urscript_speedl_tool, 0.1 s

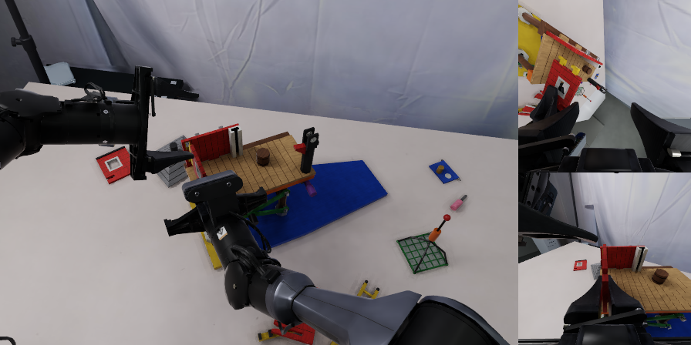R -93 549 396, -39 26 88, 92 2 39, 6. L -114 443 433, 83 41 37, 13 -80 59, 87. Camera 734, 0 79 61, 100 0 0

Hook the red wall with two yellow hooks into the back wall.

speedl(in_tool([-0.028, -0.009, 0.017, 0.04, 0.00, -0.03]), a=5) # right
rq_move(255) # right
speedl(in_tool([0.026, -0.004, -0.026, -0.03, 0.11, -0.69]), a=5) # left
rq_move(30) # left
